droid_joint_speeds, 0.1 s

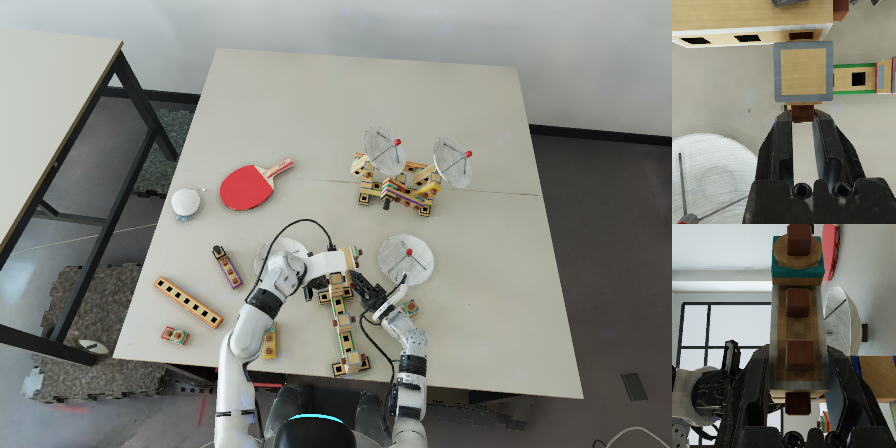R joints -38 -10 -13 36 92 52 2, 410 -42 128, 71 71 -1, -1 0 -100, 31. L joints -96 26 -88 57 -50 32 -64, 388 26 129, 12 -48 -87, -96 -27 1, 13. Camera 65 -12 1050, 47 2 -88, 6 -100 1

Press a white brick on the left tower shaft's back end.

[0.02, 0.04, 0.02, -0.03, -0.02, -0.05, 0.01, 1.00, 0.00, -0.03, 0.00, 0.05, 0.00, -0.03, -0.03, 1.00]
